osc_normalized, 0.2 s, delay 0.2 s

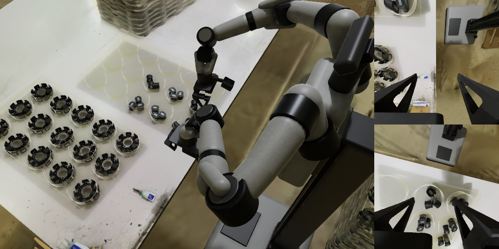R 390 -112 87, -16 8 -98, -19 97 11, 89. L 312 182 160, 2 0 -100, -100 0 -2, 89. Camera 42 666 1110, 28 -50 -82, -87 -49 0

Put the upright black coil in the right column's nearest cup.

[0.025, -0.029, -0.077, 0.030, -0.015, -0.003, 0.09, 0.000, 0.000, 0.000, 0.000, 0.000, 0.000, -0.98]
